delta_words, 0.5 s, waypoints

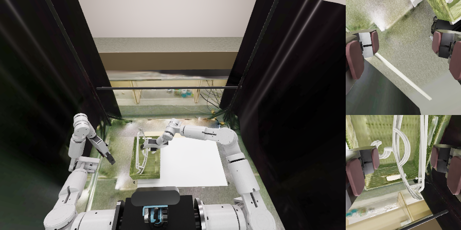R -205 1076 611, -41 86 30, -91 -38 -15, 101. L -499 1039 497, 4 100 -6, 79 -7 -61, 102. Camera 1298, 1 73 69, 100 -1 0

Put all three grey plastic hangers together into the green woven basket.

R down 1 near 1 tipaway 0 close 1 L right 0 tipaway 0
